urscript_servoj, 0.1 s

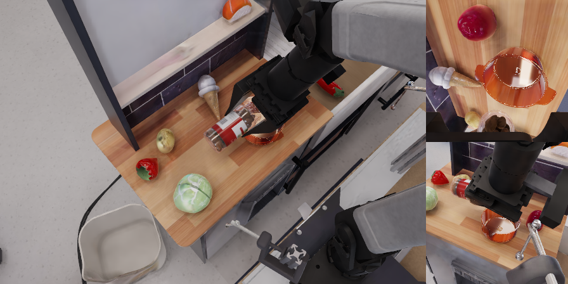R joints -22 84 48 -42 -20 67, 270 -7 180, 30 24 -92, -95 0 -31, 41. Camera 79 217 679, 34 -30 -89, -65 -76 1
servoj([-0.3876, 1.4628, 0.8347, -0.7405, -0.3456, 1.1741])
rq_move(113)

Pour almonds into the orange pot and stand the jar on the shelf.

servoj([-0.5526, 1.6413, 0.8802, -0.8391, -0.6762, 1.0506])
rq_move(255)
